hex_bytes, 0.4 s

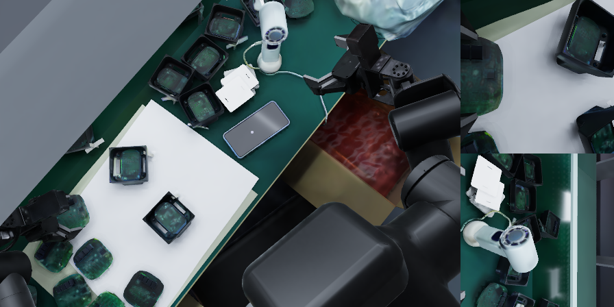R 188 861 376, -65 57 51, 62 0 78, 107. L -380 1007 44, 38 91 17, 41 0 -91, 76. Camera 1052, 0 98 19, 100 0 0

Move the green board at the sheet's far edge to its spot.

800800800800800800000A859EB9389097F35C164D
